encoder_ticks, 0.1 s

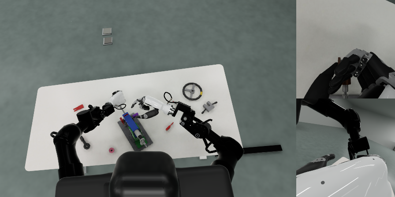R joints 39 -24 41 87 -68 10 21, 362 26 333, -42 91 5, 86 38 35, 43, tips -36 114 223, -29 172 204, -40 120 159, -60 125 150, -80 130 142. L joints -77 14 32 -52 122 11 2, 547 152 54, 27 15 -95, 47 -88 0, 31, tips 36 120 224, 31 168 207, 41 123 159, 61 128 151, 82 135 145. Camera 22 -29 1224, 41 -1 -91, -6 -100 -2
2495,1778,2517,3037,1276,2165,2292,43,-36,114,223,-29,172,204,-40,120,159,-60,125,150,-80,130,142,1169,2203,2417,1452,3440,2172,2069,31,36,120,224,31,168,207,41,123,159,61,128,151,82,135,145

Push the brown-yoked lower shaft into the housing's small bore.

2495,1778,2517,3037,1276,2165,2292,45,-36,114,223,-29,172,204,-40,120,159,-60,125,150,-80,130,142,1163,2211,2419,1433,3441,2164,2079,0,36,120,224,31,168,207,41,123,159,61,128,151,82,135,145
